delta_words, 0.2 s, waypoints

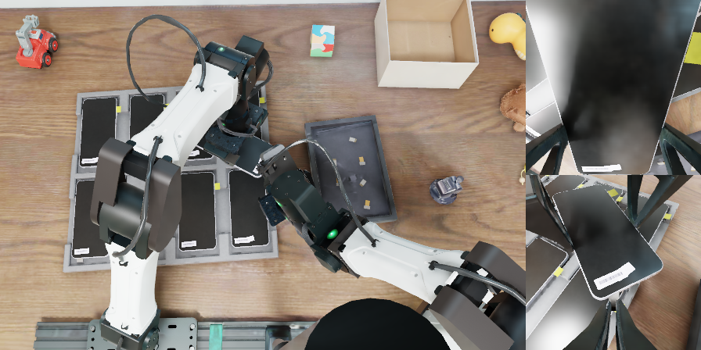R -1 799 272, -44 61 66, 84 2 54, 7. L -59 801 339, 4 99 -11, 49 7 87, 76. Camera 885, -2 94 33, 100 2 0

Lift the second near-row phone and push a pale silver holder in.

R right 1 tipnear 2 ccw 9 tipleft 2 close 7 L up 1 tipaway 0 close 16
